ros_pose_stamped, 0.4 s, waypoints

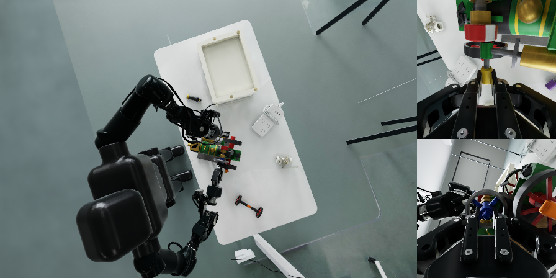R 367 -5 197, 52 86 1, 23 -13 -96, 24. L 428 124 208, 44 -23 -87, -75 43 -50, 17. Camera 334 84 1414, 1 4 -100, 95 -32 0
right_pose: {position: {x: 0.3665, y: -0.0054, z: 0.1971}, orientation: {x: -0.699, y: 0.096, z: -0.280, w: 0.651}}
right_gripper: {position: 0.0241}
left_pose: {position: {x: 0.4285, y: 0.1244, z: 0.2078}, orientation: {x: -0.486, y: 0.835, z: -0.217, w: 0.139}}
left_gripper: {position: 0.0166}

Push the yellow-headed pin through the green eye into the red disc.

right_pose: {position: {x: 0.3664, y: -0.0056, z: 0.1970}, orientation: {x: -0.698, y: 0.096, z: -0.280, w: 0.652}}
right_gripper: {position: 0.0205}
left_pose: {position: {x: 0.4216, y: 0.1113, z: 0.2079}, orientation: {x: -0.479, y: 0.839, z: -0.223, w: 0.131}}
left_gripper: {position: 0.0000}
